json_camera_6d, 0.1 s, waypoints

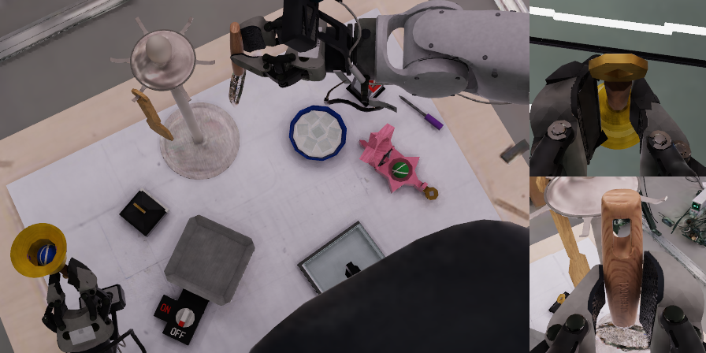R -33 -163 809, -99 -3 17, 8 -96 26, 23. L -284 130 886, -26 -95 -17, -96 27 -6, 14. Camera 1134, 0 -21 -98
{"right": {"position": [-0.033, -0.163, 0.809], "rotation": [-0.150, -0.272, -0.951, 0.078, -0.962, 0.263], "gripper": 0.023}, "left": {"position": [-0.284, 0.130, 0.886], "rotation": [-0.109, -0.149, 0.983, -0.959, 0.275, -0.065], "gripper": 0.014}}

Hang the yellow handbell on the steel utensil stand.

{"right": {"position": [-0.038, -0.163, 0.809], "rotation": [-0.147, -0.227, -0.963, 0.069, -0.973, 0.219], "gripper": 0.008}, "left": {"position": [-0.284, 0.130, 0.886], "rotation": [-0.107, -0.153, 0.982, -0.960, 0.272, -0.062], "gripper": 0.000}}
